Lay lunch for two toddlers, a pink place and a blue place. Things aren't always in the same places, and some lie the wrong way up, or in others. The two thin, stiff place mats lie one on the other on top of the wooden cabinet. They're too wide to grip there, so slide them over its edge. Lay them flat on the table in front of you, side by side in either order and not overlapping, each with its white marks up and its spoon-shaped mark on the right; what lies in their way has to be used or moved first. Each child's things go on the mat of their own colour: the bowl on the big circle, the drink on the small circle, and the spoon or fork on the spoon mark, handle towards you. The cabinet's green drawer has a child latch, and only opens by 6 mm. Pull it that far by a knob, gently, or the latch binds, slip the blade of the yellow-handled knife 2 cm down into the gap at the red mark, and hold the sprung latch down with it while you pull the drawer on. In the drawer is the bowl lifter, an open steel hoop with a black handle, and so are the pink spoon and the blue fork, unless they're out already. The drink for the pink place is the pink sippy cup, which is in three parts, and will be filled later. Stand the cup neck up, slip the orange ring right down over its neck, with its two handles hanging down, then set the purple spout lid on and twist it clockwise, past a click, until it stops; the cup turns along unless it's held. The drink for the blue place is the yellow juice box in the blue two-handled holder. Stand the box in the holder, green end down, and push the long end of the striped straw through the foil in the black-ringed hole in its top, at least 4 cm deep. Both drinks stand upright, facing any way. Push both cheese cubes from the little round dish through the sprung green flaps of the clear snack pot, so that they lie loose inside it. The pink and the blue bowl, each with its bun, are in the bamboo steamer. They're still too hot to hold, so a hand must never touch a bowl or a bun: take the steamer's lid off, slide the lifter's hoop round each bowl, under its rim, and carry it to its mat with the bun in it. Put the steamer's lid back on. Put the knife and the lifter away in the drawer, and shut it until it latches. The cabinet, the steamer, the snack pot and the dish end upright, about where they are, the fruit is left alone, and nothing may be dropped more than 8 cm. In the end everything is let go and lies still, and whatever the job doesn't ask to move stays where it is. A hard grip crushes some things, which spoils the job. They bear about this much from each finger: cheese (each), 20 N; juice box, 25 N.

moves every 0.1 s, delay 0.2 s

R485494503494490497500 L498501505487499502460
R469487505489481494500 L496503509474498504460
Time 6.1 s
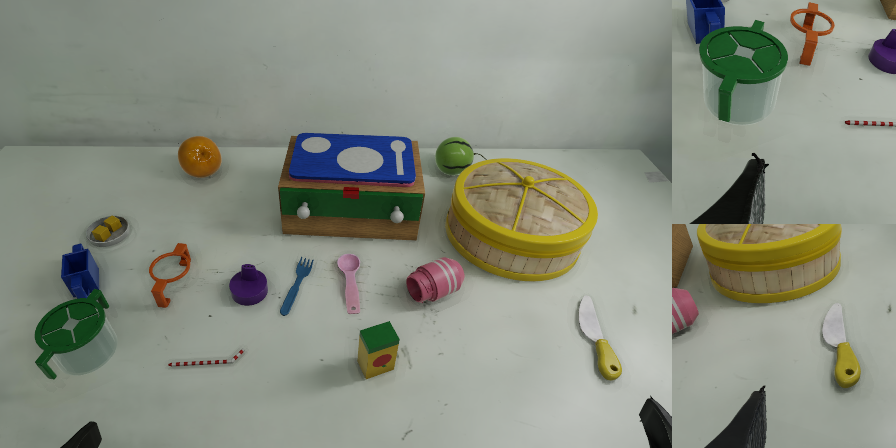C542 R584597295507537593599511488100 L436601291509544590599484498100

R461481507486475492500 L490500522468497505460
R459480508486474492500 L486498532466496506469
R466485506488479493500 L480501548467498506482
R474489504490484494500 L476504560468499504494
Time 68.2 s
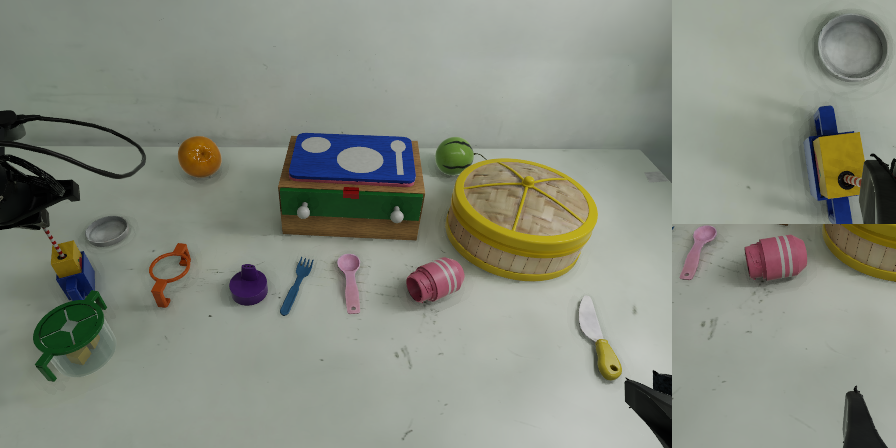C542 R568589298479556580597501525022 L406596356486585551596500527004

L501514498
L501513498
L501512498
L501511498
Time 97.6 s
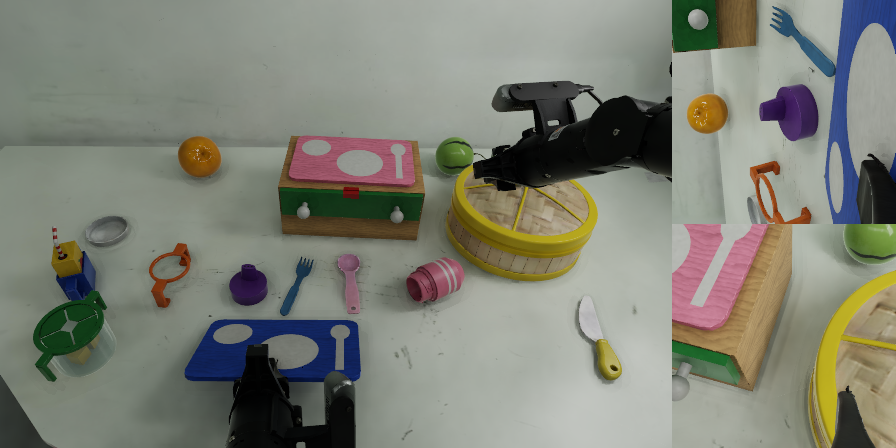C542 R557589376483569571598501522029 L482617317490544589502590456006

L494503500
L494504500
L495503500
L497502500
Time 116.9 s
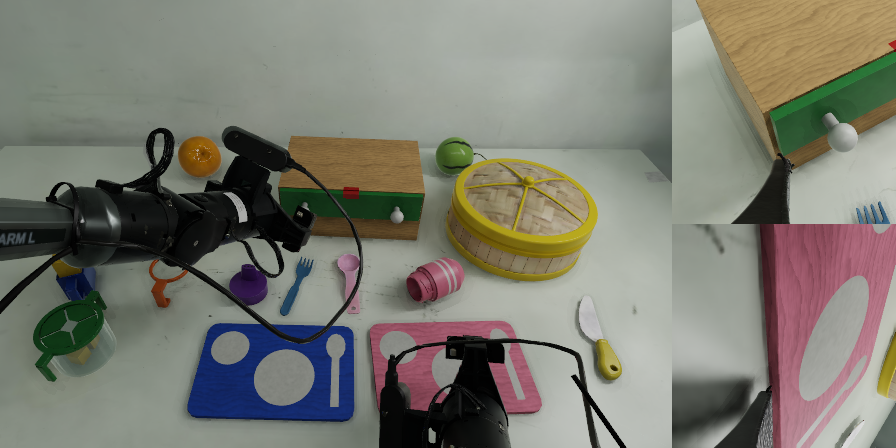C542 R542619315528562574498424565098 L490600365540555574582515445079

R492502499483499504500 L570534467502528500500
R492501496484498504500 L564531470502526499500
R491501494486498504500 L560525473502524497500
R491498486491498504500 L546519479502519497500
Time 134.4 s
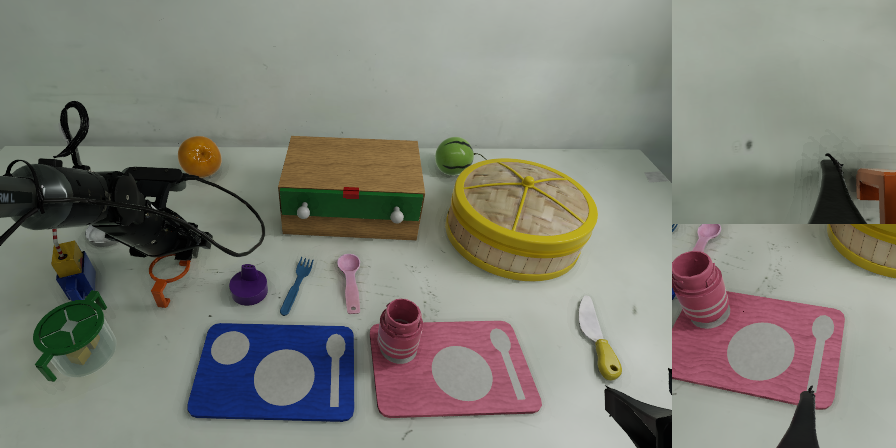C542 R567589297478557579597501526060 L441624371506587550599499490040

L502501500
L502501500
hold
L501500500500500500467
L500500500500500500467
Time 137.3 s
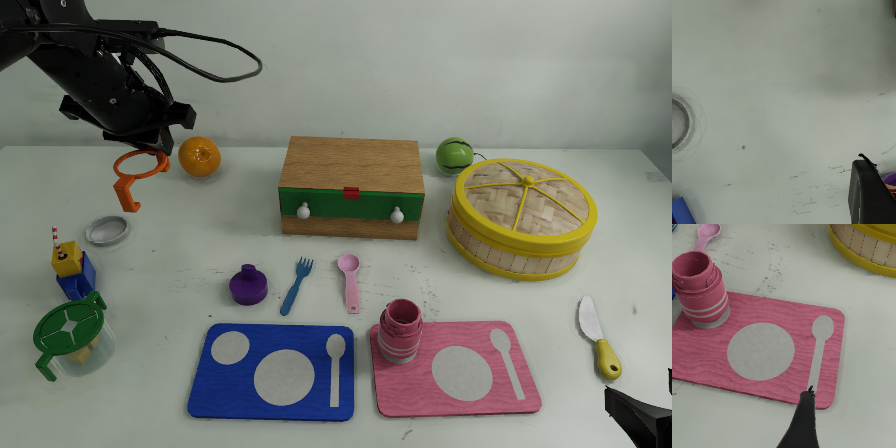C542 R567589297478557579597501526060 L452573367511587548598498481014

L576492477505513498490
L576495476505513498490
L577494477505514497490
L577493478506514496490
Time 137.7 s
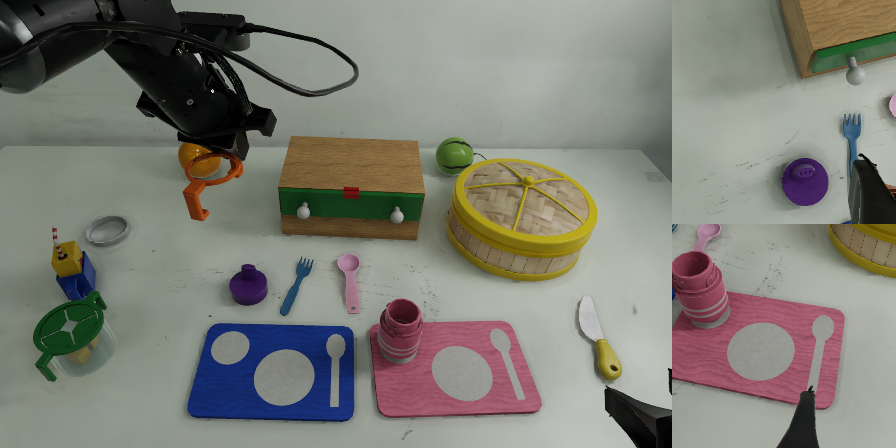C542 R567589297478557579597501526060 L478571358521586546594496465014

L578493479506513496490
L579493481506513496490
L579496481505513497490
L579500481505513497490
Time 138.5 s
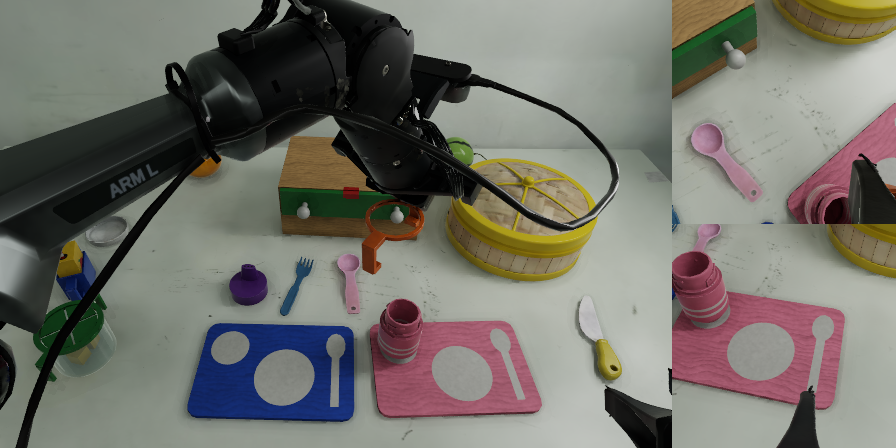C542 R567589297478557579597501526060 L527579342536585538578495437014

L505567504492500511490
L502559504494500509490
L503541505498500505490
L503528506
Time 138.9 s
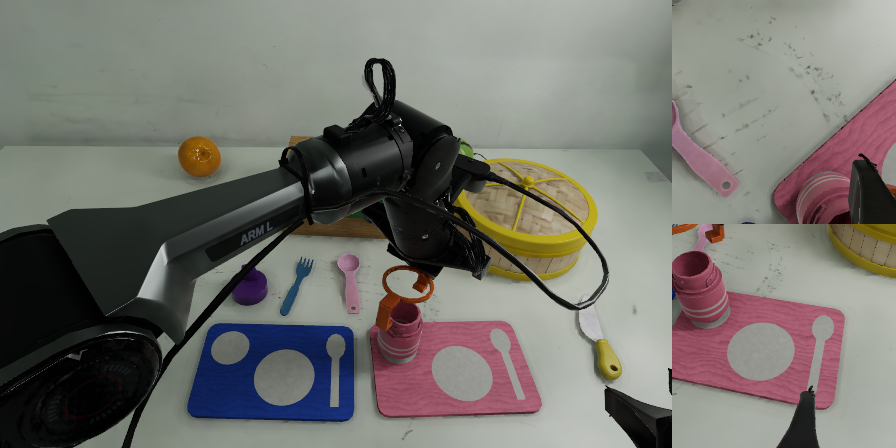C542 R567589297478557579597501526060 L529604340523594525577498437014

L503514506
L501511503
L499511501
L498511500
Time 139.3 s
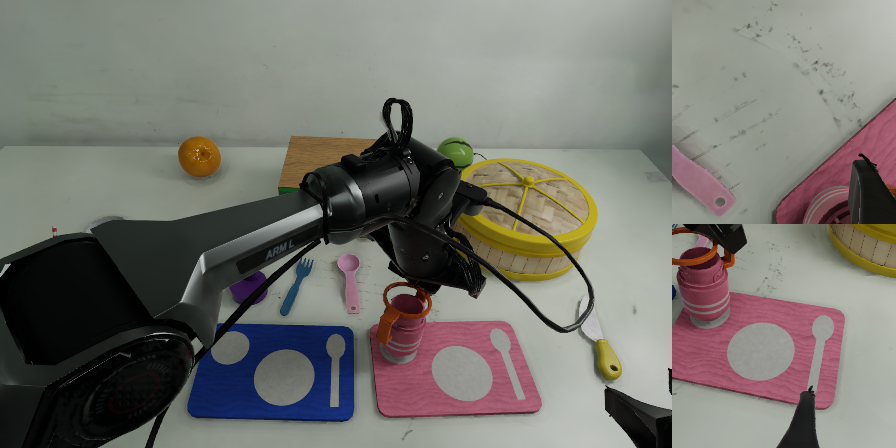C542 R567589297478557579597501526060 L531608342524593527577499436014

L498511499
L498511499
L498510499
L497510498498500503490
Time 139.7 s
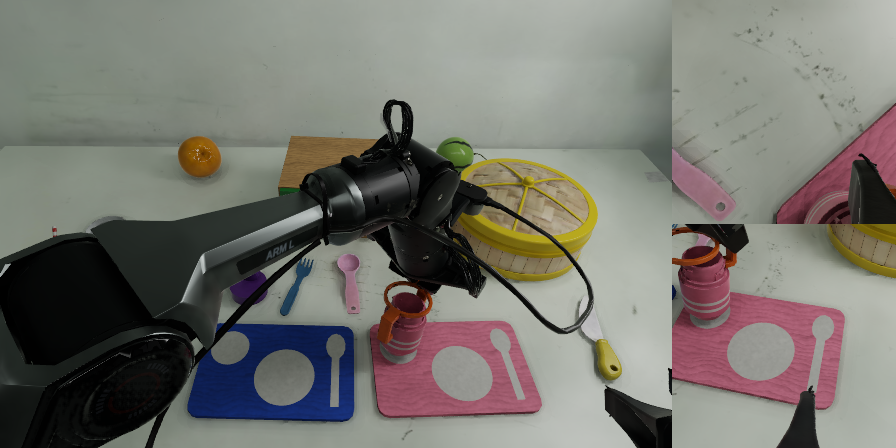C542 R567589297478557579597501526060 L531608342524593528577499437014

L497509497498500503490
L498508498
L498508498
L498504497
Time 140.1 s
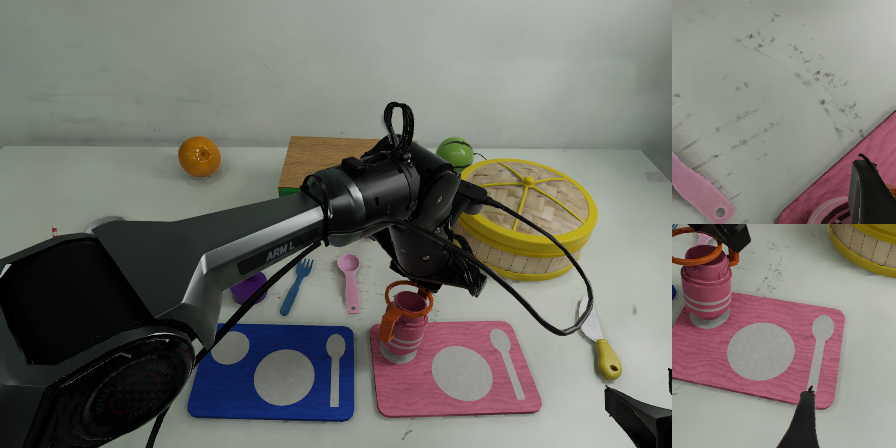C542 R567589297478557579597501526060 L531608343525593528577499437014

L497501497
L497498497
L498496498
L498493499
L499491500
L500488501
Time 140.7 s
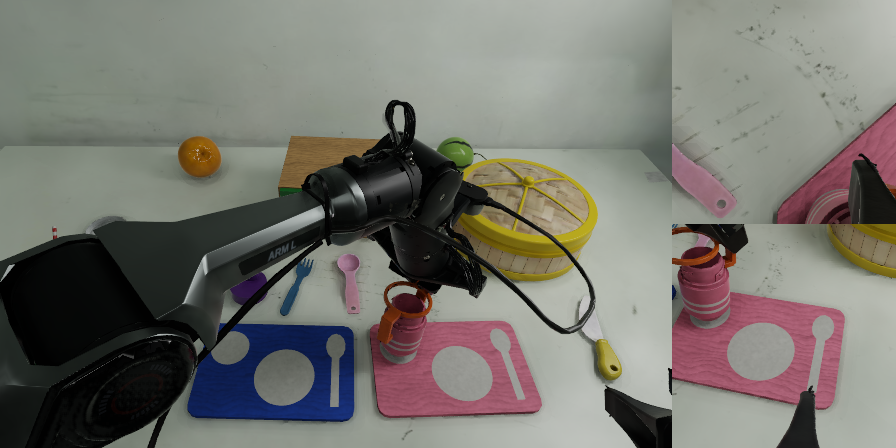C542 R567589297478557579597501526060 L530608342522594526578499437014

L501485502
L502486502
L503487503502501498490
L504487504502501497490
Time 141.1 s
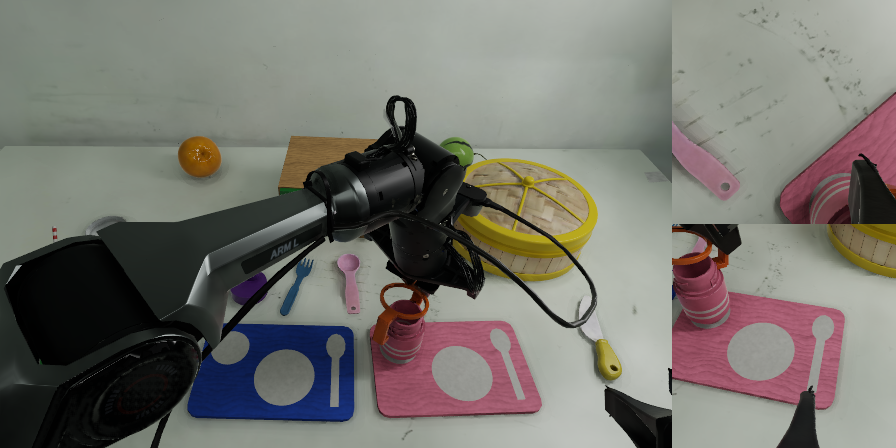C542 R567589297478557579597501526060 L529608341519595524578500437014

L504486504502501497490
L504486504502501497490
L504486504503500497490
L504487504503500497490
L504489504502500497490
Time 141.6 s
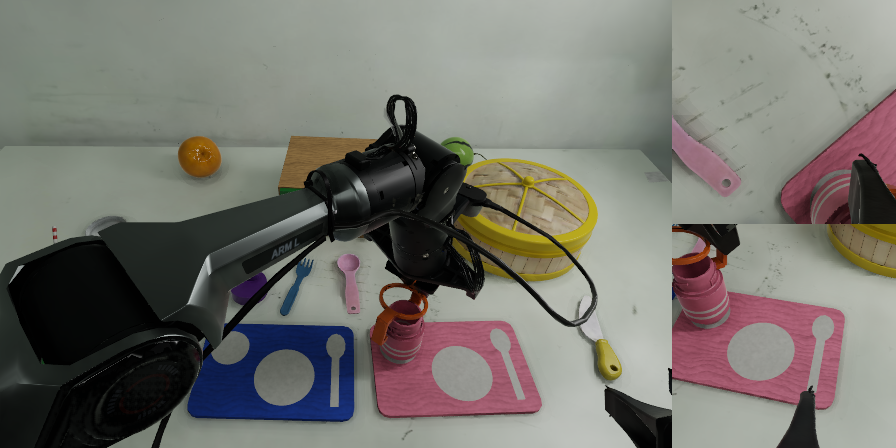C542 R567589297478557579597501526060 L529608341519595524578500437014

L504490503502500497490
L502492502
L501495501
L501497501
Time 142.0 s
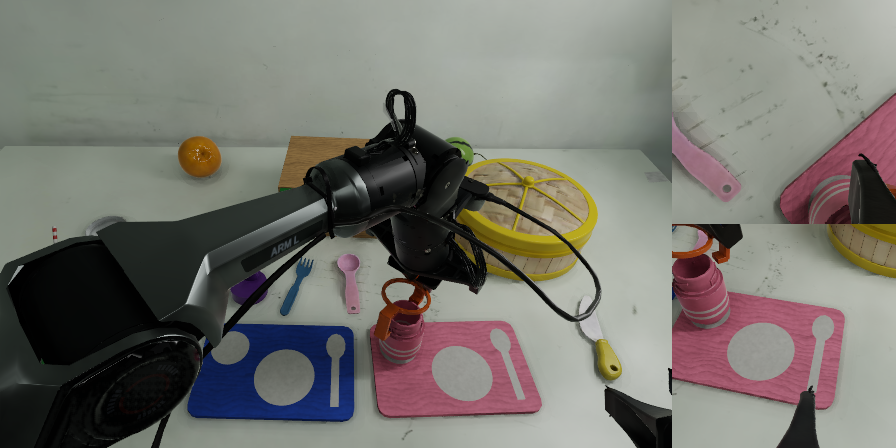C542 R567589297478557579597501526060 L529606341520595525578500437014

hold
hold
hold
hold
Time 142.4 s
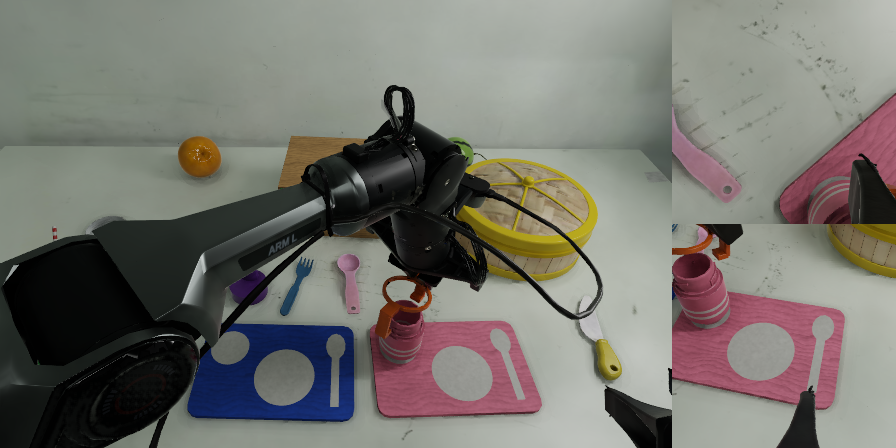C542 R567589297478557579597501526060 L530605341521594526578500437014

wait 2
L501503500500501500490
L503505501500501499490
L504508501500502499490
L503511500
L502515499
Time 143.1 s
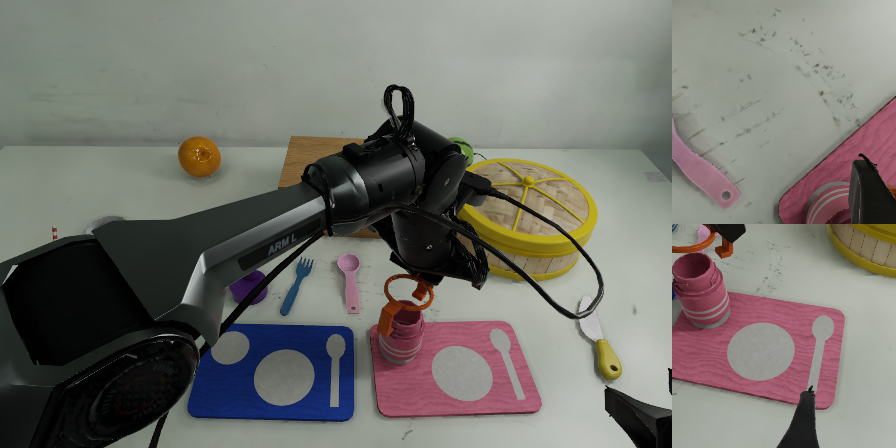C542 R567589297478557579597501526060 L531605342523594527577499436014

L500519498
L499521497
L498521497
L498520497
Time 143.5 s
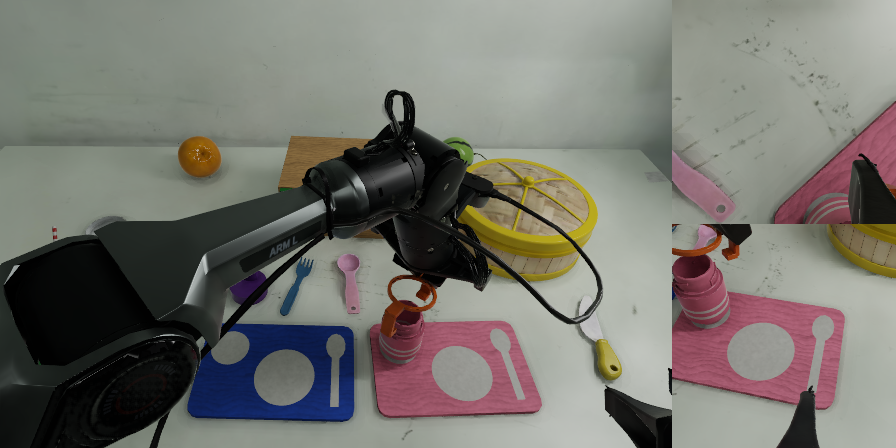C542 R567589297478557579597501526060 L532607342524593527577499436014

L497518497
L497518496
L497518496
L497517497
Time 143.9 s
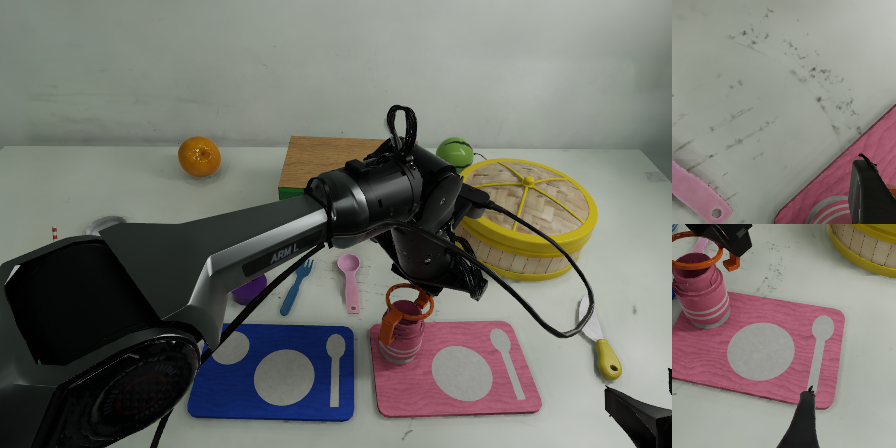C542 R567589297478557579597501526060 L531610342524593527576499435014

L497517497
L498515497500500499490
L498513498502500498490
L499509499505500496490
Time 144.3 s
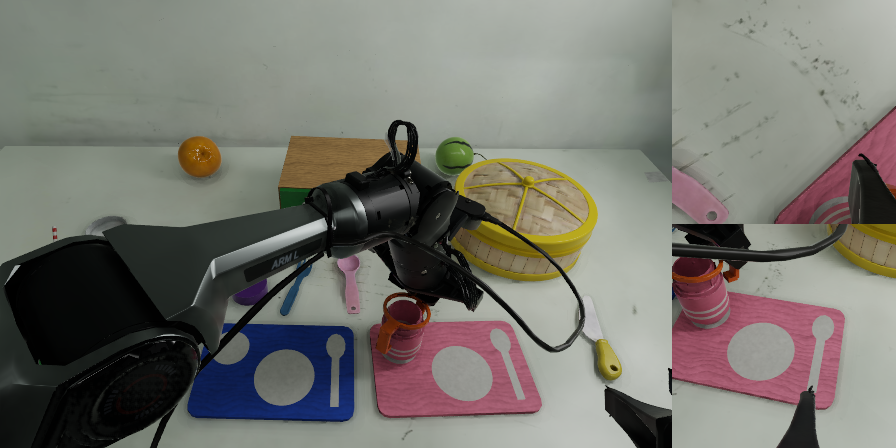C542 R567589297478557579597501526060 L531614341524593526576499435014

L501505501507500495490
L501503502508499494490
L500503502508500494490
L500504500505500496490
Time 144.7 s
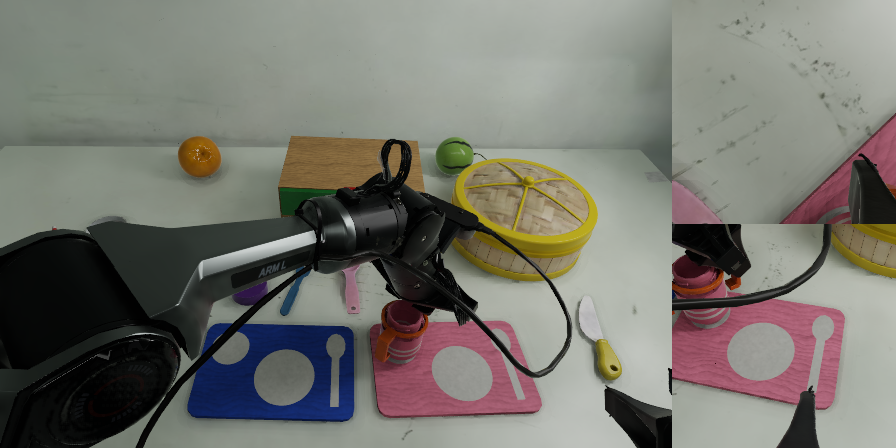C542 R567589297478557579597501526060 L531616341530590532576498435014

L500505499
L499506498
L499506498
L499506498
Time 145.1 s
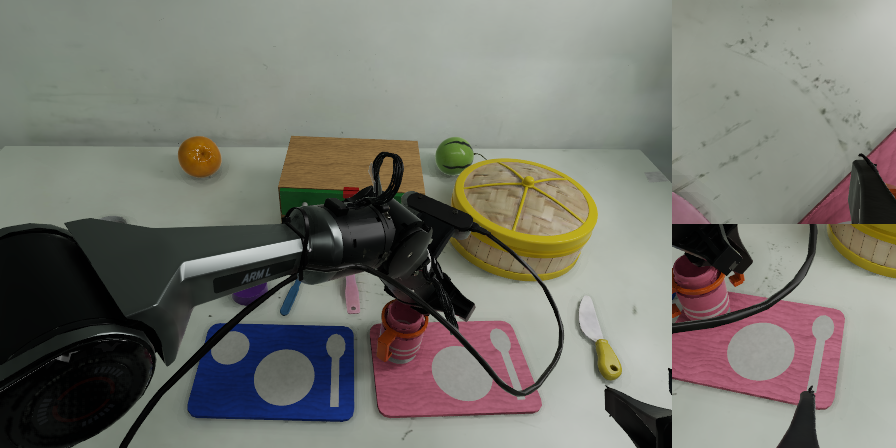C542 R567589297478557579597501526060 L531615342534587537576497436014

L499506498
L499506498
L499506498
L499505498
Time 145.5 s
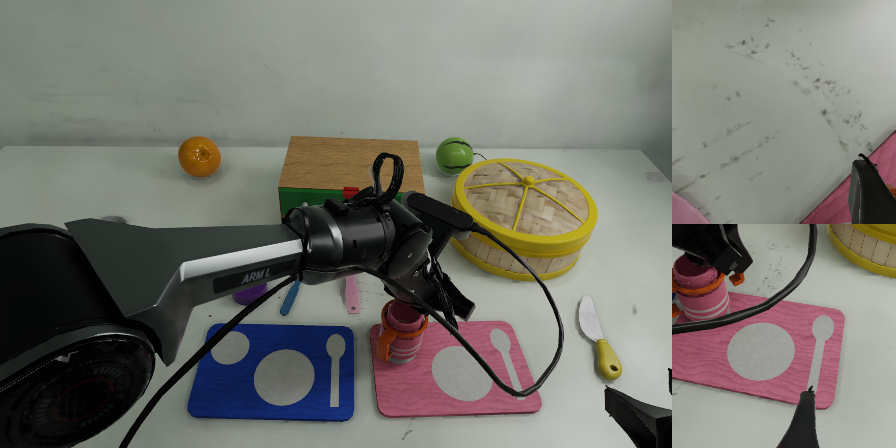C542 R567589297478557579597501526060 L531615342534586537576498435014

L499505498
L499505498
L499505498
L499504499
L499504499499500501522
L498504499499500501522
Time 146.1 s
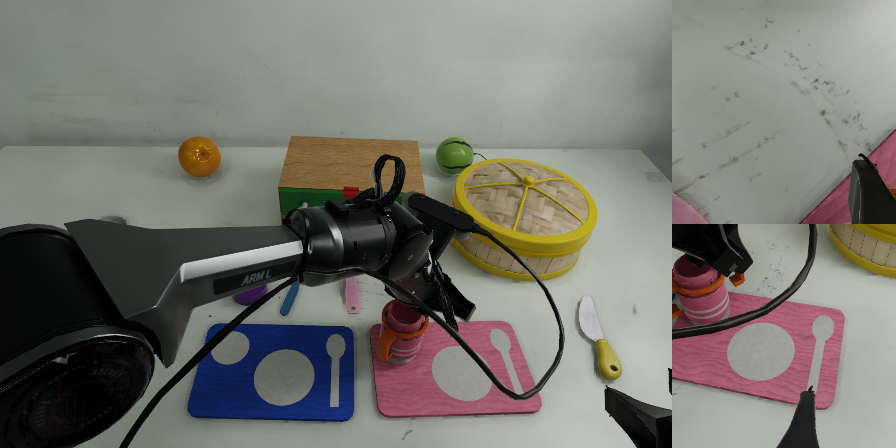C542 R567589297478557579597501526060 L531615342534586537576498435014

L499503499500500501516
L500497500
L500496501
L500496501
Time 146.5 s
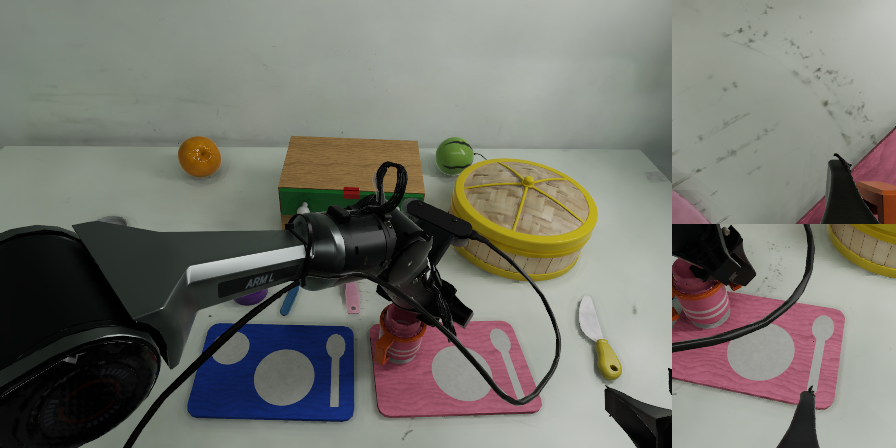C542 R567589297478557579597501526060 L531617341533587536576499435034

L500496501
L500496501
L500496501
L500497501
L500497501
L500497501
L501497501
L501498501
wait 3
L494483493
L488467486
L483463485
L482468486
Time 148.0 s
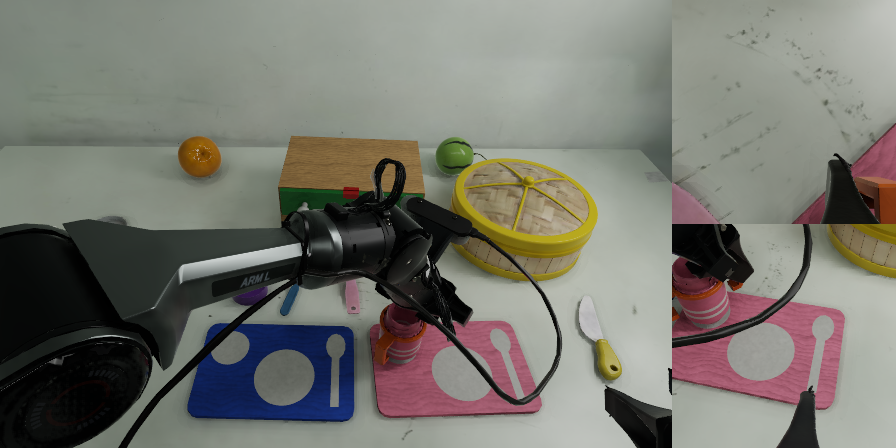C542 R567589297478557579597501526060 L529612340533587537576499435034

L474479492499498501540
L466486498498497501540
L449489506498494501531
L435489512499492501512
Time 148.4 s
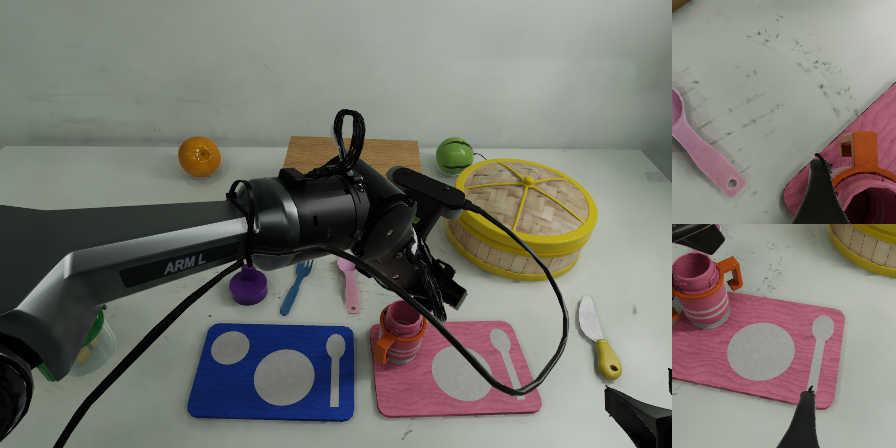C542 R567589297478557579597501526060 L522601337533586539577499436068

L435493513499492501500
L442496512499493500500
L449502511499494500500
L451505510500494499500
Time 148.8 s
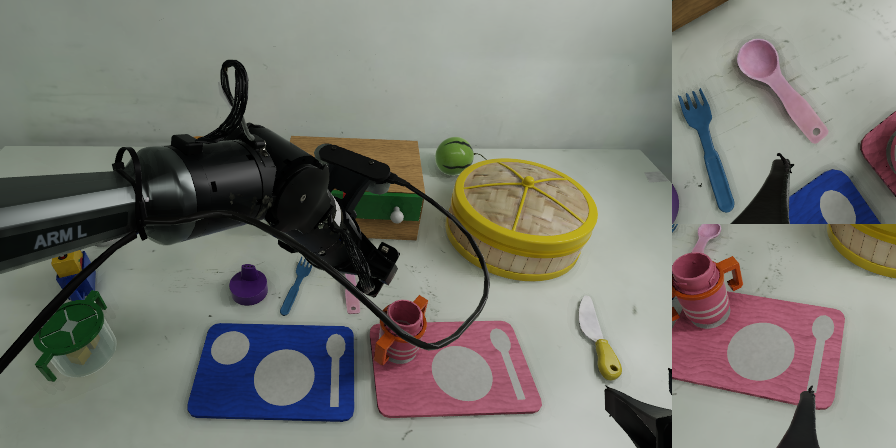C542 R567589297478557579597501526060 L501597341527587541583500444080

L445515512500493499500
L438524515501492499500
L441532515501492499500
L449535513501493499500
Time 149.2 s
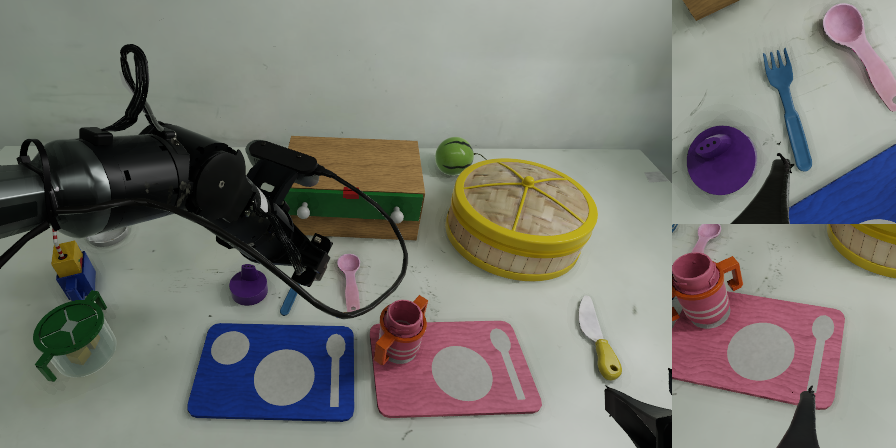C542 R567589297478557579597501526060 L482601344524587542587500451080

L464528510501495499500
L474524508501496499500
L485516505
L493511503
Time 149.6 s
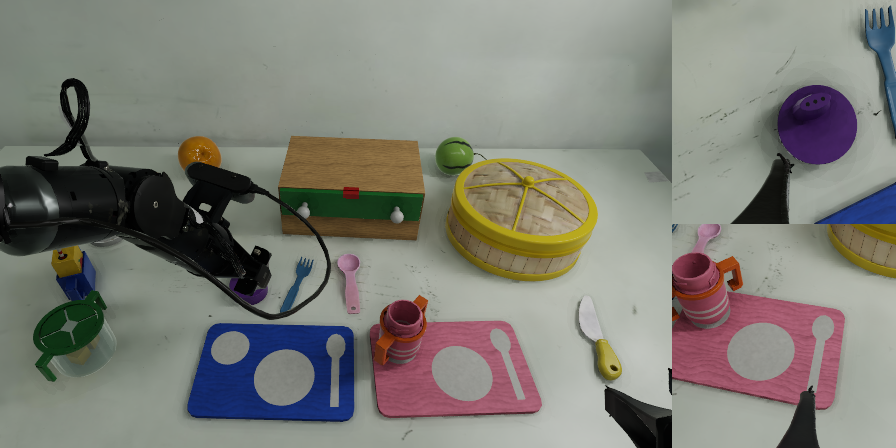C542 R567589297478557579597501526060 L468609347522587545590500456080

L497507501
L499506501
L498506500
L498506500
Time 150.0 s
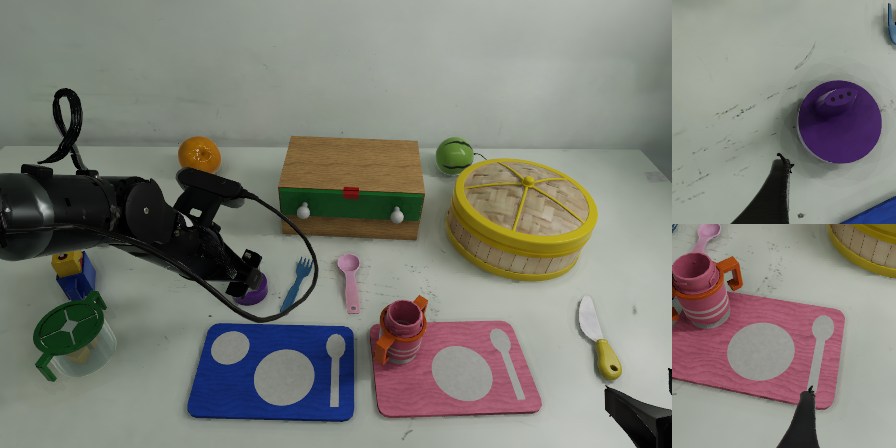C542 R567589297478557579597501526060 L467610348522586546590500457080

L499506500
L499504500
hold
hold
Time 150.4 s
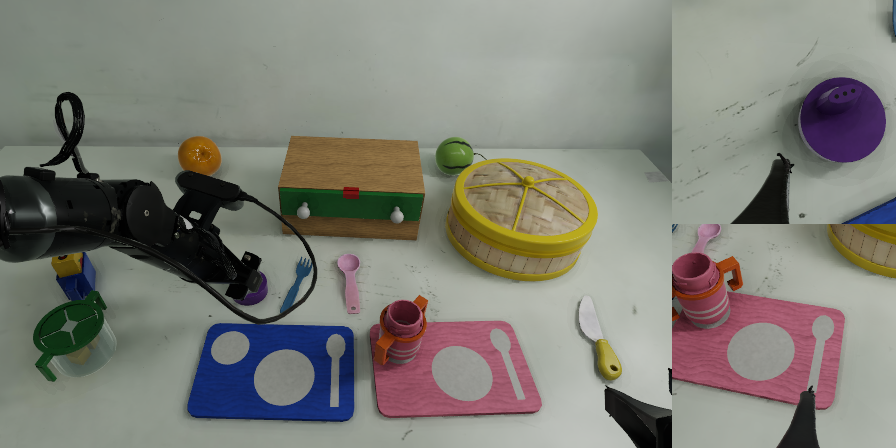C542 R567589297478557579597501526060 L466612348522587545590499457080

hold
hold
L503516509
L506531517
L508535521
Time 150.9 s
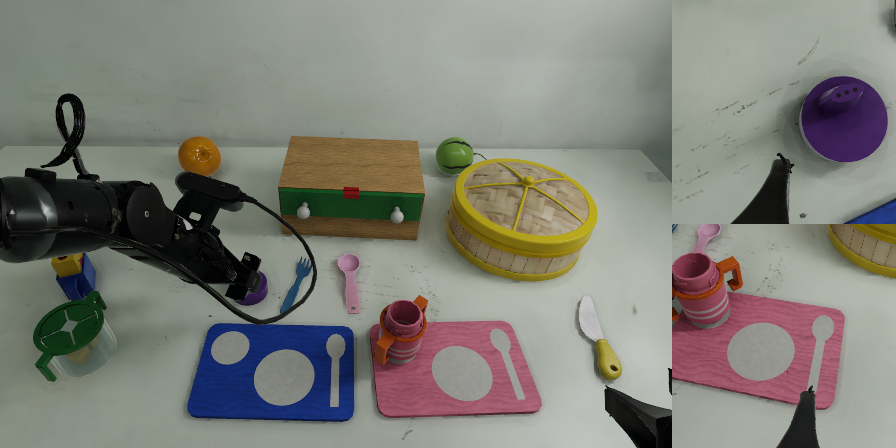C542 R567589297478557579597501526060 L466613348522587545591499458080

L509530523
L509520521
L509514518
L507506513
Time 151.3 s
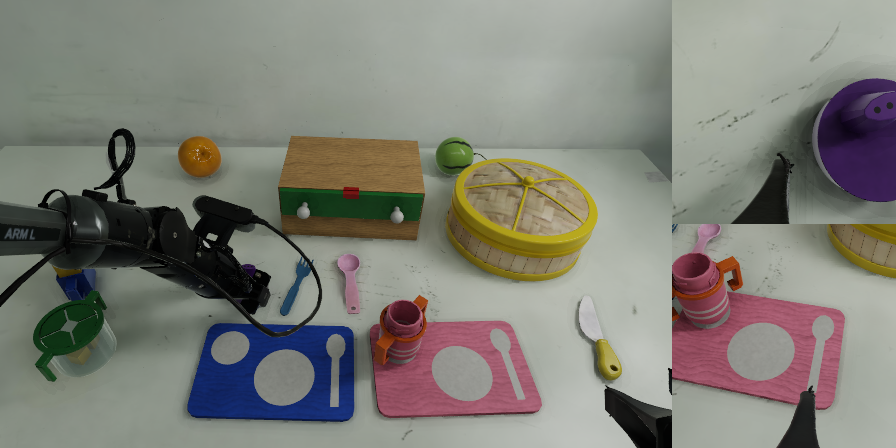C542 R567589297478557579597501526060 L468627353521588543591499458080

L505499509
L505496506
L504496504
L504496504
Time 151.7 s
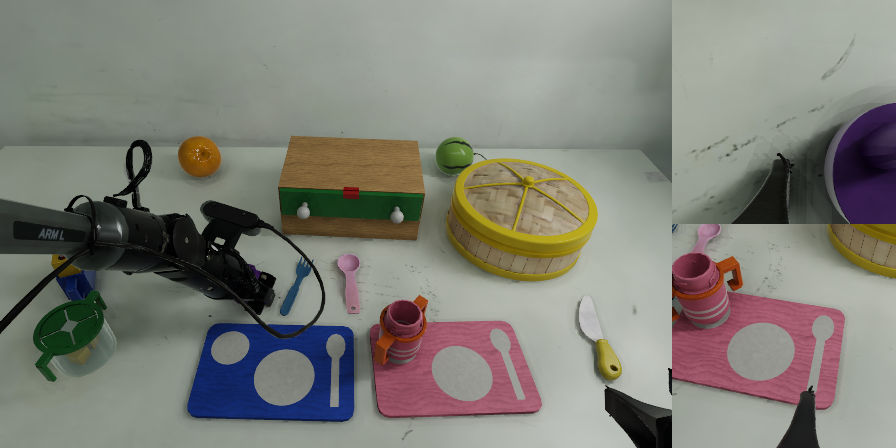C542 R567589297478557579597501526060 L468629355521587544591499458080

L504496504
L503496504
L502497502
L502498500500500500467
L501499500500500500467
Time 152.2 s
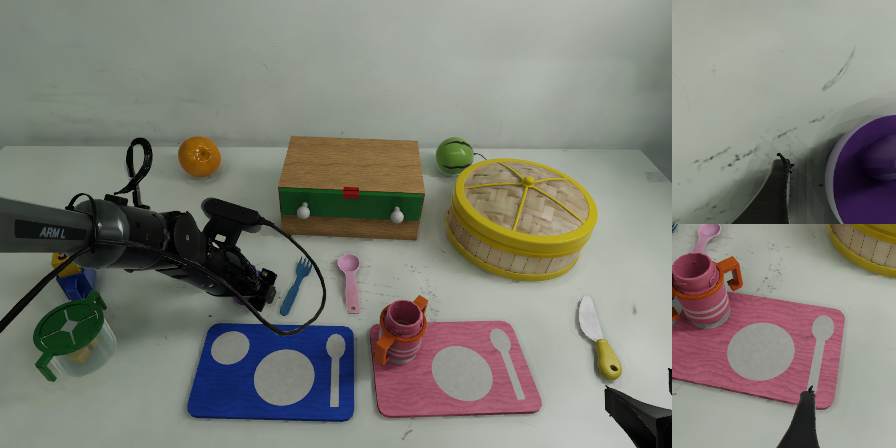C542 R567589297478557579597501526060 L469628357521587545591499458080

L501499500500500500481
L501500499500500500493
L501500499500500500493
L501500499500500500493
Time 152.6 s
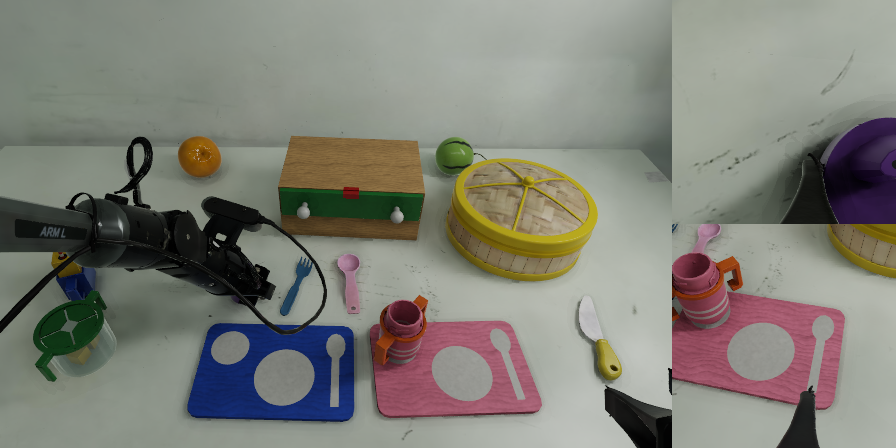C542 R567589297478557579597501526060 L469628357521587545591499458055

hold
hold
hold
hold
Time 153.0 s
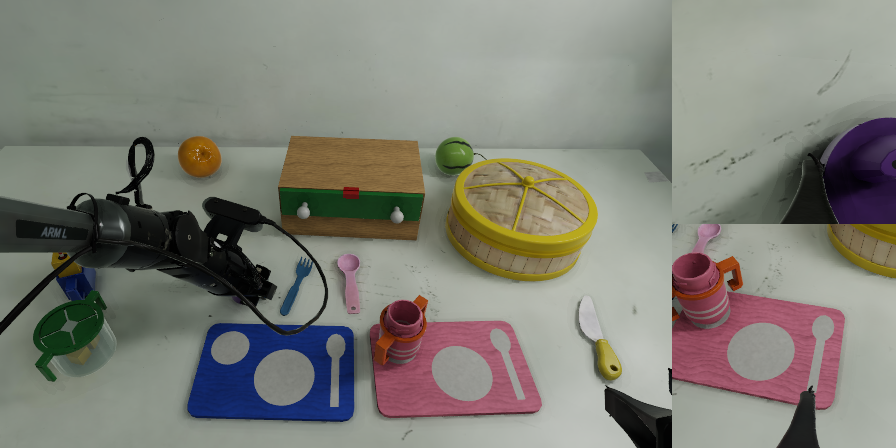C542 R567589297478557579597501526060 L469628357522587545591499459055

L502480499500501500460
L504460498
L519444490501506499490
L533438484502511498490
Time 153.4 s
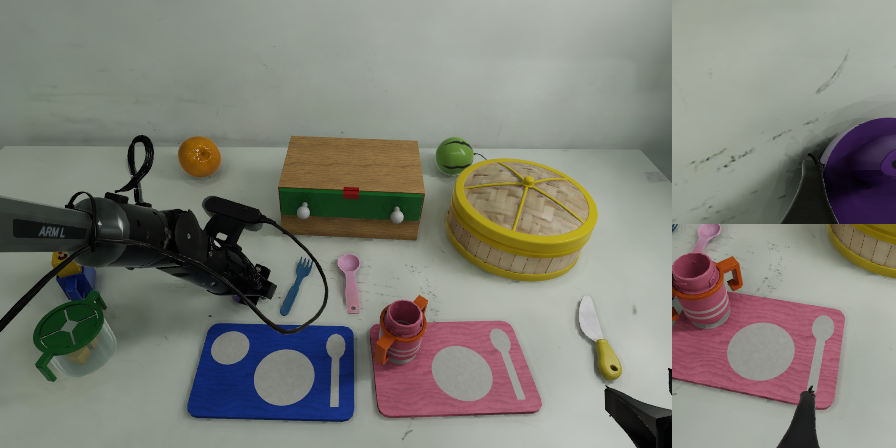C542 R567589297478557579597501526060 L469624356522587544591499458055

L547445477503516498490
L553453472503518498490
L551468473503517498490
L547479475502516499490
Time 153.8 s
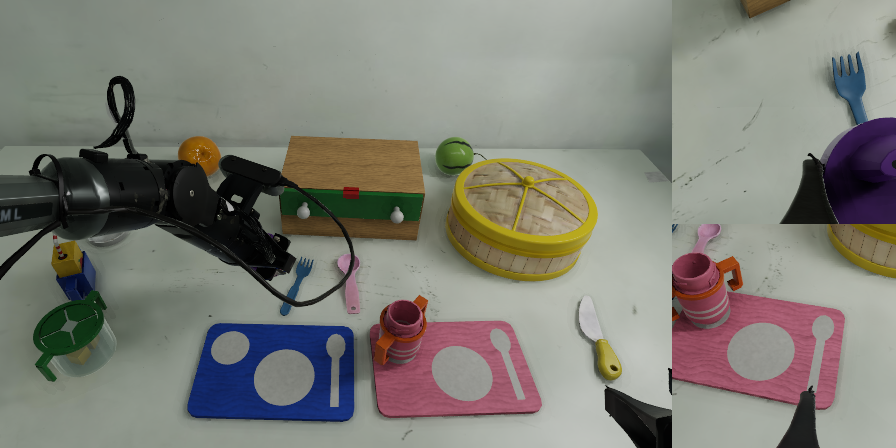C542 R567589297478557579597501526060 L483606351530585544584498445055

L547488477502516498490
L549493477503516498490
L557495473503518497490
L564497471504520496490
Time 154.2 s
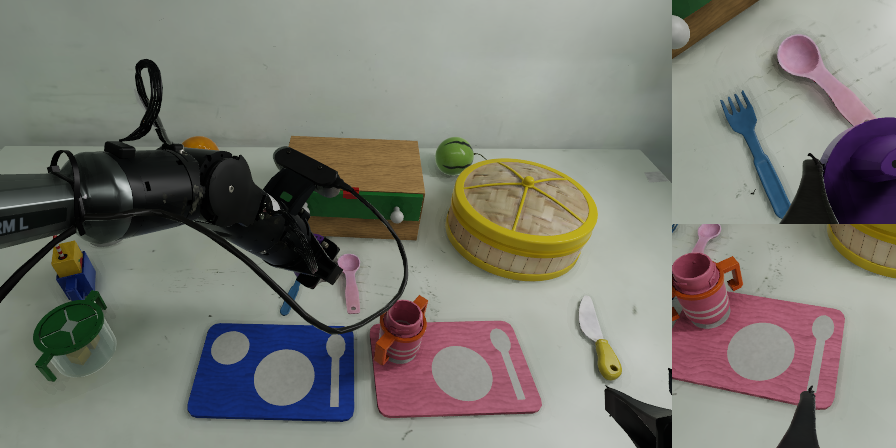C542 R567589297478557579597501526060 L499601343539583540572499430055

L560500474504519496490
L552503478503516497490
L532509488502509498490
L516515496501504498490
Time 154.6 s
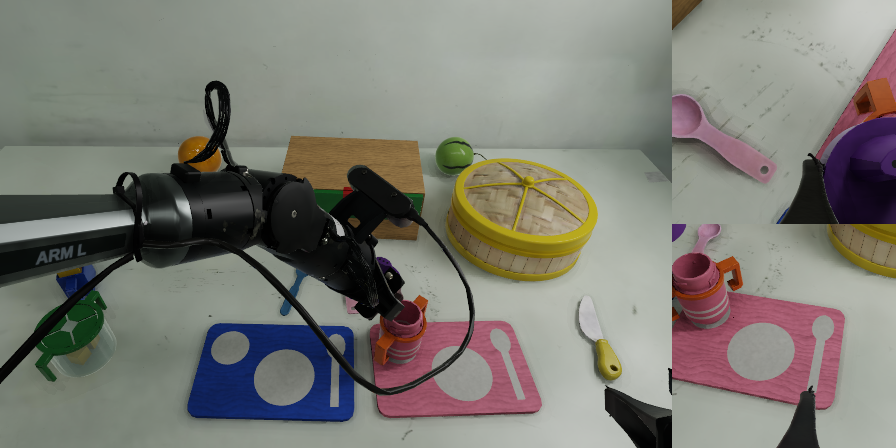C542 R567589297478557579597501526060 L518601333549581533555500416055

L506511501
L501507501
L499504500
L499504500
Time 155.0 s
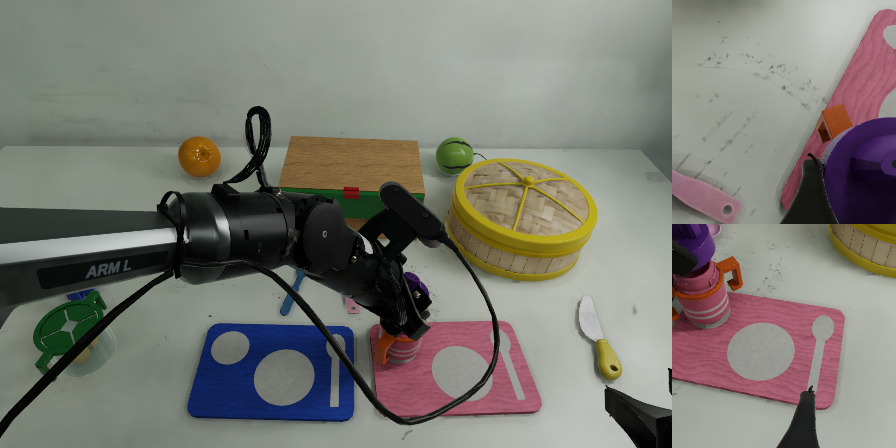C542 R567589297478557579597501526060 L523604332552579532551501414055

L499504500
L499504500
L499503500
L499502500
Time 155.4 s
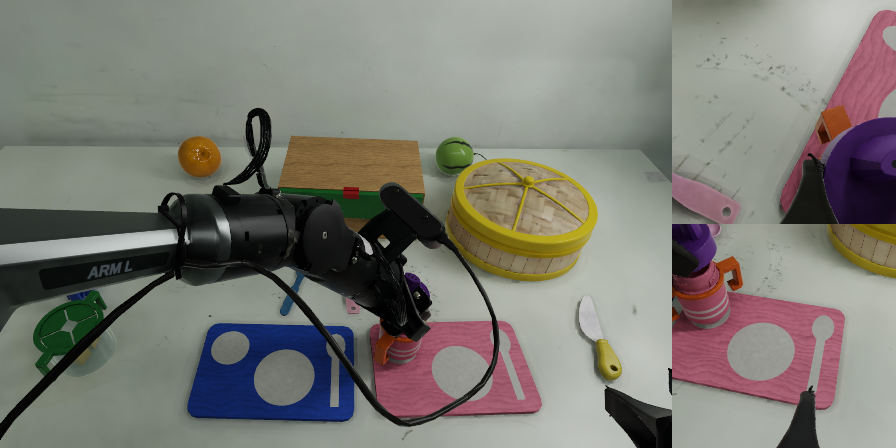C542 R567589297478557579597501526060 L523604332552579532551501414055

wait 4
L500502500
L500504500
L500506500499500501490
L500506500
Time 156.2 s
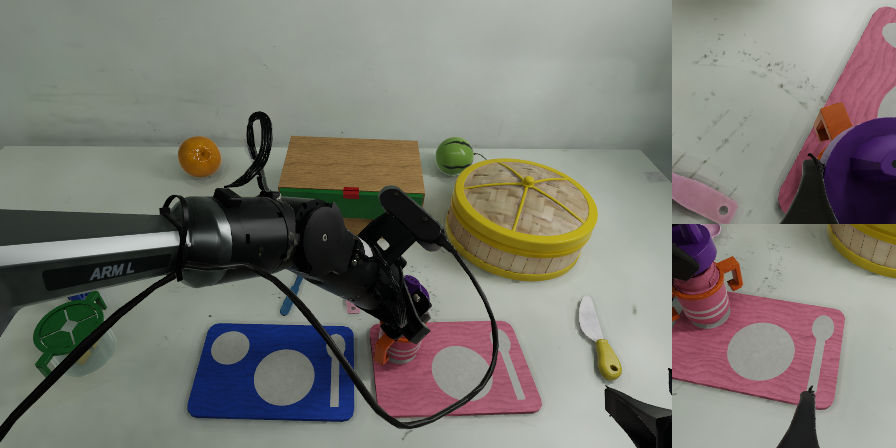C542 R567589297478557579597501526060 L523605332552579531552500414055

L500507500
L500507500
L500507500
L500508500
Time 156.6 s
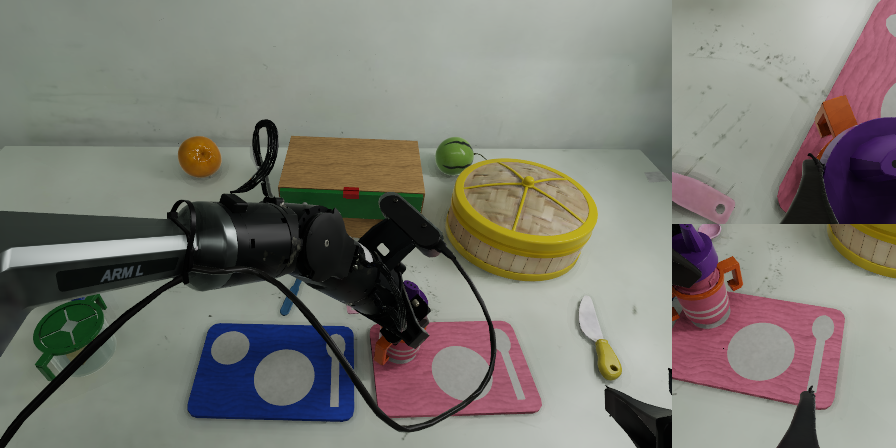C542 R567589297478557579597501526060 L523608332551580531552500414055

L500506500
L500503500
hold
hold
